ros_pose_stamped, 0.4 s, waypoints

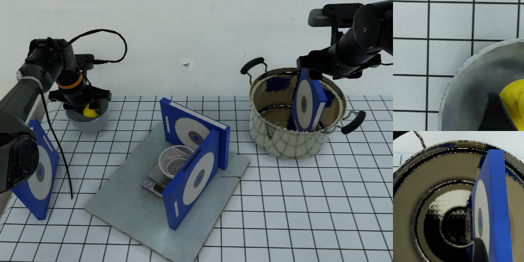R 519 -245 215, 57 1 -82, 2 -100 0, 44. L 589 295 60, 32 -1 -95, -1 -100 0, 34. Camera 4 0 620, 67 2 -75, 0 -100 -3
right_pose: {position: {x: 0.5188, y: -0.2452, z: 0.2146}, orientation: {x: -0.954, y: -0.007, z: -0.299, w: 0.003}}
right_gripper: {position: 0.0440}
left_pose: {position: {x: 0.5888, y: 0.2947, z: 0.0600}, orientation: {x: 0.986, y: -0.005, z: 0.164, w: 0.002}}
left_gripper: {position: 0.0343}

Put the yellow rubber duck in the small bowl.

right_pose: {position: {x: 0.5185, y: -0.2446, z: 0.2148}, orientation: {x: -0.954, y: -0.007, z: -0.300, w: 0.003}}
right_gripper: {position: 0.0444}
left_pose: {position: {x: 0.5940, y: 0.2977, z: 0.0435}, orientation: {x: 0.986, y: 0.003, z: 0.166, w: 0.001}}
left_gripper: {position: 0.0320}
